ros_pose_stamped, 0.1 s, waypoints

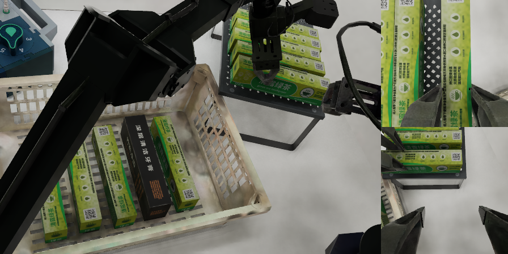R 221 -245 267, 59 -16 -79, -27 -96 0, 69. L 361 -177 190, -13 -41 -90, -97 25 2, 26. Camera -118 201 713, 54 -31 -78, -18 -95 26
right_pose: {position: {x: 0.2206, y: -0.2449, z: 0.2672}, orientation: {x: 0.938, y: -0.127, z: 0.319, w: 0.043}}
right_gripper: {position: 0.0690}
left_pose: {position: {x: 0.3607, y: -0.1767, z: 0.1902}, orientation: {x: 0.599, y: -0.769, z: 0.126, w: 0.182}}
left_gripper: {position: 0.0261}

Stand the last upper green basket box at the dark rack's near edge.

right_pose: {position: {x: 0.2210, y: -0.2449, z: 0.2670}, orientation: {x: 0.939, y: -0.124, z: 0.319, w: 0.045}}
left_pose: {position: {x: 0.3617, y: -0.1801, z: 0.1758}, orientation: {x: 0.598, y: -0.769, z: 0.132, w: 0.182}}
left_gripper: {position: 0.0000}
